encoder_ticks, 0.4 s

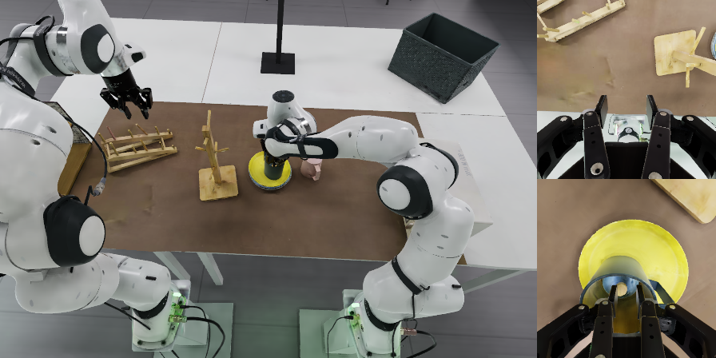R joints 1 24 38 -104 -13 126 -92, 517 -3 102, 0 6 -100, 68 73 5, 26. L joints -9 -17 8 -103 2 86 0, 451 424 402, 0 0 -100, 4 -100 0, 50. Camera -183 -1 1040, 55 1 -84, 4 -100 2
2062,2316,2479,862,1897,3476,1006,26,1942,1856,2144,872,2069,3024,2047,50

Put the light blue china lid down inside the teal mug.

2039,2239,2491,892,1957,3386,965,27,1942,1856,2144,872,2069,3024,2047,50
